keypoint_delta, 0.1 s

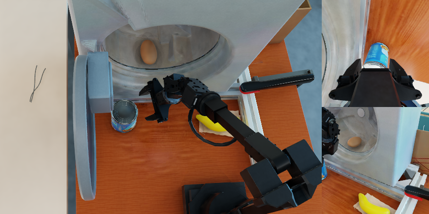R 67 710 266, -42 91 6, 28 19 -94, 55. Camera 817, 13 93 34, 99 -14 0

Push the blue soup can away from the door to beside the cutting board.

R500501500499500503503501495
